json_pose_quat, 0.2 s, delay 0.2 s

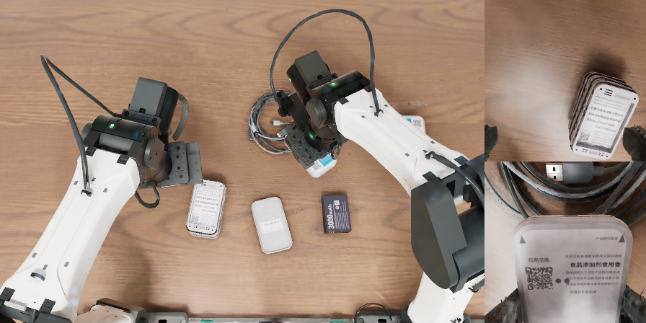R 334 -80 66, 5 6 -100, 58 -81 -2, 60. L 261 183 142, 15 -4 -99, 11 -99 5, 79. Camera 26 38 890, 33 2 -95, 0 -100 -2
{"right": {"position": [0.334, -0.080, 0.066], "rotation": [0.020, -0.952, -0.304, -0.030], "gripper": 0.060}, "left": {"position": [0.261, 0.183, 0.142], "rotation": [0.022, 0.995, 0.059, 0.075], "gripper": 0.079}}

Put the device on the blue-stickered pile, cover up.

{"right": {"position": [0.329, -0.217, 0.097], "rotation": [0.006, -0.995, -0.083, -0.049], "gripper": 0.053}, "left": {"position": [0.237, 0.117, 0.108], "rotation": [0.038, 0.993, -0.072, 0.081], "gripper": 0.080}}
